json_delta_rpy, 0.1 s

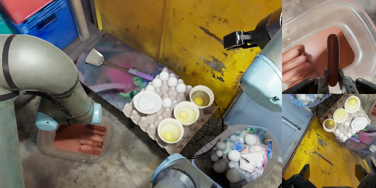R 371 -264 727, 48 -1 -88, -2 100 -2, 87. L 441 316 113, -7 2 -100, 67 74 -3, 21. Camera -17 16 1232, 46 -3 -89, -4 -100 1

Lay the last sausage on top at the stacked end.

{"right": {"grip": 1.00}, "left": {"position": {"x": -0.8, "y": -7.0, "z": -2.5}, "rotation": {"roll": -0.4, "pitch": 0.7, "yaw": -3.1}}}
